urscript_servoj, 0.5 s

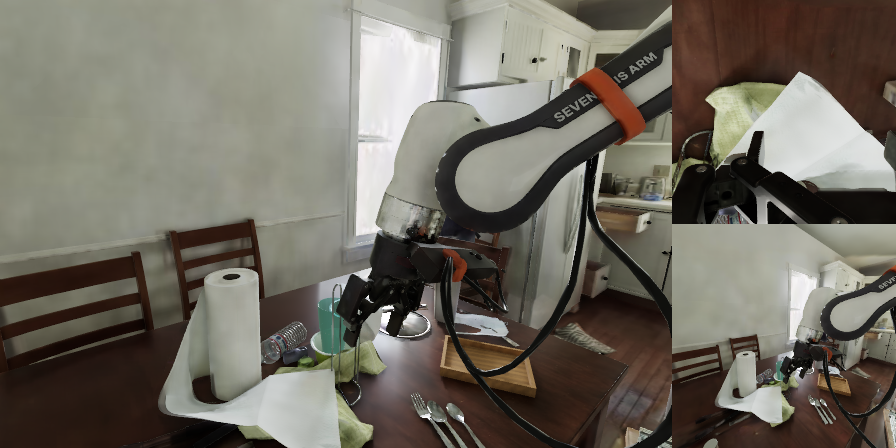R joints 6 -21 13 -148 13 142 23, 440 166 300, 20 14 -97, 21 96 18, 85. Camera 189 575 584, 60 -77 -22, -79 -62 1
servoj([0.1012, -0.3594, 0.2354, -2.5901, 0.2356, 2.4808, 0.4022])
rq_move(0)

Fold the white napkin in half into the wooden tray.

servoj([0.0837, -0.3787, 0.1355, -2.6318, 0.2235, 2.4705, 0.2303])
rq_move(18)
